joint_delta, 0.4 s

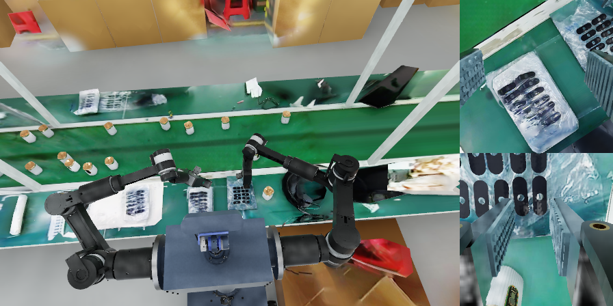R joints -11 72 -71 81 83 -35, 425 -151 72, 0 0 -100, 100 -4 0, 27. L joints -21 58 -107 88 -76 137, 384 67 277, 37 -24 -90, -55 -83 -1, 71. Camera -137 -40 1398, 50 -3 -87, -8 -100 -1

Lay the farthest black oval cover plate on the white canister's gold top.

R445514519457466481499 L502507504501504498501
